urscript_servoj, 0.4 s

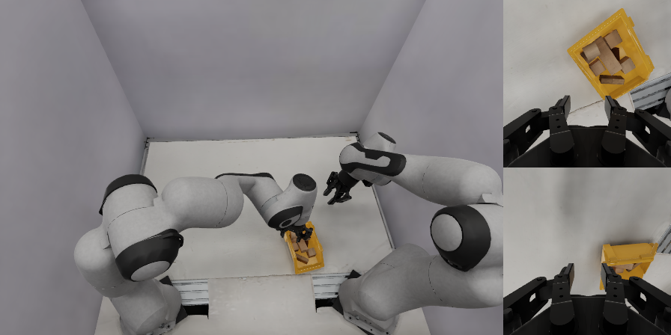R joints -13 -14 -37 -153 20 127 22, 355 -291 167, -20 41 -89, -97 -20 13, 37. L joints 10 8 -18 -128 -6 132 -83, 195 -115 169, -13 1 -99, -40 -92 4, 47. Camera -151 49 1168, 55 -2 -84, -3 -100 1
servoj([-0.2312, -0.2457, -0.6432, -2.6630, 0.3479, 2.2239, 0.3893]) # right
rq_move(145) # right
servoj([0.1767, 0.1445, -0.3221, -2.2344, -0.0967, 2.3038, -1.4571]) # left
rq_move(113) # left

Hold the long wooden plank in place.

servoj([0.1034, 0.2947, -0.2810, -2.1294, -0.0681, 2.3717, -1.8948]) # left
rq_move(134) # left
